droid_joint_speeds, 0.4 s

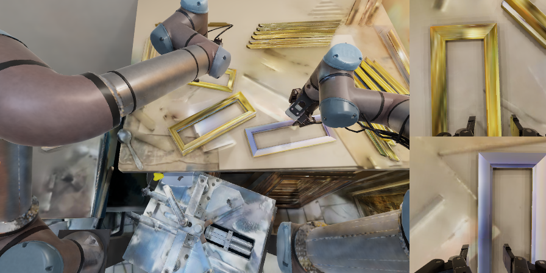R joints 79 -84 126 -133 -90 -111, 450 -335 55, 0 1 -100, -98 -19 0, 48. L joints 50 -49 74 -115 -90 -115, 650 21 54, 0 0 -100, -97 23 0, 47. Camera 82 5 750, 39 -1 -92, -1 -100 1

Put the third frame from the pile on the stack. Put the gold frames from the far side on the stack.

[0.00, 0.08, 0.04, -0.13, 0.00, 0.00, 0.46, -0.01, 0.03, 0.06, -0.09, 0.00, -0.01, 0.47]
